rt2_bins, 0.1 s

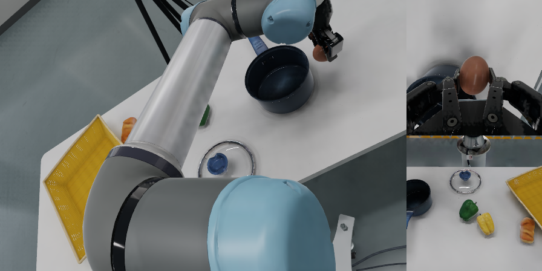R 635 -86 135, 1 0 -100, -77 -64 0, 44. Camera 150 -250 760, 34 54 -77, 22 -84 -50

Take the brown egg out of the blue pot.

0 128 128 126 128 128 128 241
